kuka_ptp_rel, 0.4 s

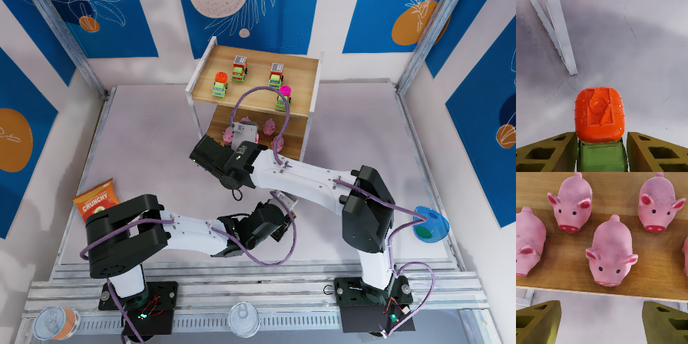R joints 59 113 99 -52 47 59, 335 18 189, 77 -13 -63, -17 -99 0, 52. L joints -69 103 45 22 -22 -15, 212 -86 68, 61 -57 -56, -68 -73 0, 30. Camera -110 -11 850, 50 0 -87, -2 -100 -1

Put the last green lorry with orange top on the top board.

R: PTP_REL {A1 1.09, A2 -0.63, A3 0.63, A4 -4.54, A5 -2.46, A6 3.28}
L: PTP_REL {A1 -6.77, A2 -9.11, A3 1.63, A4 -14.55, A5 -6.88, A6 -4.25}
L: GRIP(24.6)
